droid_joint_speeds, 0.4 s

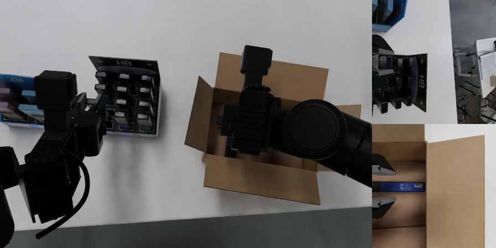R joints -75 -27 100 -79 -146 18 -62, 496 -81 84, 19 -3 -98, -16 -99 0, 35. L joints -55 58 -74 -114 99 21 56, 517 193 177, 71 -5 -71, -7 -100 -1, 23. Camera 326 28 803, 24 -1 -97, 0 -100 0

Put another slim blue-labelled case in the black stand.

[0.03, 0.03, 0.02, 0.07, 0.03, 0.00, 0.05, 0.68, -0.02, -0.06, 0.00, 0.10, -0.01, 0.02, -0.04, 0.90]
